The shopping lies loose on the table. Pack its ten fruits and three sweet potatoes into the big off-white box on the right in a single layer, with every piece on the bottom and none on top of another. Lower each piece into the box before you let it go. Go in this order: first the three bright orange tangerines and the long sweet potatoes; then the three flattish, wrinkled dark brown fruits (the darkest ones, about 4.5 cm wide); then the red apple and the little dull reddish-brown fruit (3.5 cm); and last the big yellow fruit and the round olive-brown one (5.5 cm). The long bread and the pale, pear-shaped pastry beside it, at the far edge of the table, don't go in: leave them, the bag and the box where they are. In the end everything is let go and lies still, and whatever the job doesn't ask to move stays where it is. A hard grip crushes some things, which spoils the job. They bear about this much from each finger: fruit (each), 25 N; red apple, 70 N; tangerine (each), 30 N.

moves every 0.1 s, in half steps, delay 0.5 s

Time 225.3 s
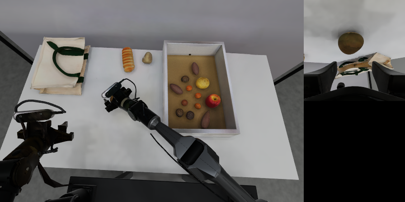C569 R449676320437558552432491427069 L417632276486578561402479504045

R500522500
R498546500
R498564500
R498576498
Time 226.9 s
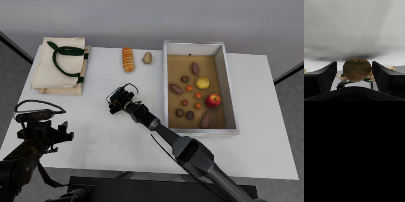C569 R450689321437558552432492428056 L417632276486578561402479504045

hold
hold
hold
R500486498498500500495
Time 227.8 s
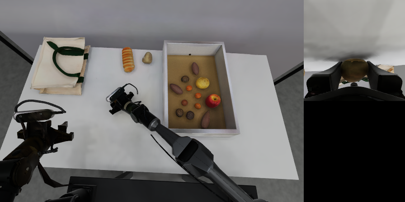C569 R449689321437557552432492427046 L417632276486578561402479504045

R649398603506512500500
R648418591506512498500
R647430581506508500500
R647434579508508499500
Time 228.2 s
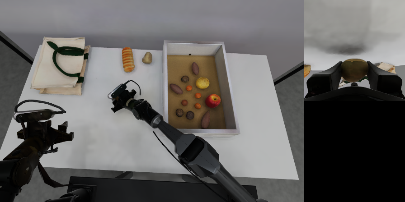C569 R458679326440561551431492428046 L417632276486578561402479504045

R649438579510508501500
R653440580512510503500
R659448580514510501500
R665454580514512501500
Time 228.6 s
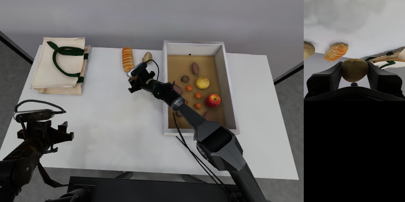C569 R482666342444560557426494433046 L417632276486578561402479504045

R655486570508516496500
R640512563501522492500
R595582544491520491500
R558646528483516487500
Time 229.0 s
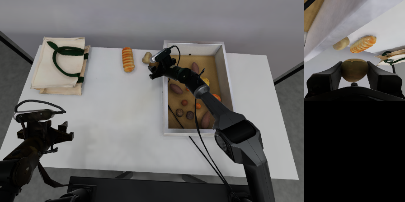C569 R507658356447556563422497437046 L417632276486578561402479504045

R525662510481510489500
R508646499484506493500
R502586498494502496500
R496534502
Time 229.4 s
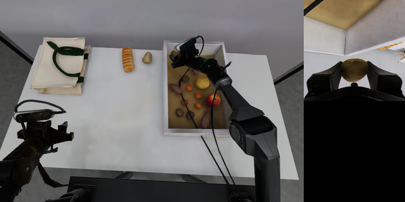C569 R532659367456556570416501446046 L417632276486578561402479504045

R497500508
R497496510
R499498508502502502519
R498496506502502500519
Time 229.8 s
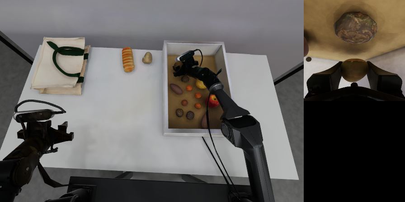C569 R535688365462567564414499450046 L417632276486578561402479504045

R498498504502502500510
hold
hold
hold
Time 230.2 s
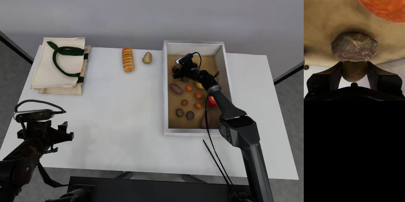C569 R535688366462565565414500449055 L417632276486578561402479504045

hold
hold
hold
hold
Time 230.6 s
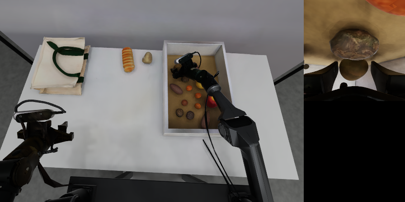C569 R535688367462565566413499450064 L417632276486578561402479504045

hold
R496484500
R494470500500496502500
R520420497498508500500
